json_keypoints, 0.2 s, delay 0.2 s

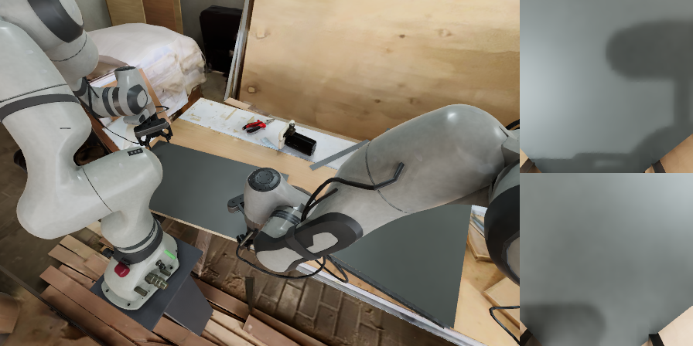R 182 148 6, 5 6 -100, 82 -57 1, 76. L 393 738 6, -5 -7 -100, -82 57 0, 76. Camera -123 -5 744, 59 28 -76, 43 -90 0
{"right": {"points": [175.7, 140.1, 125.1, 142.3, 174.8, 5.3, 221.3, 120.6, 5.8]}, "left": {"points": [398.5, 746.6, 125.6, 353.3, 765.4, 6.0, 432.1, 710.7, 6.1]}}

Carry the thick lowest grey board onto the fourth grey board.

{"right": {"points": [181.5, 149.7, 128.0, 149.2, 188.4, 9.0, 228.0, 134.3, 8.5]}, "left": {"points": [393.5, 733.8, 121.5, 346.3, 750.1, 2.2, 425.4, 695.3, 2.3]}}
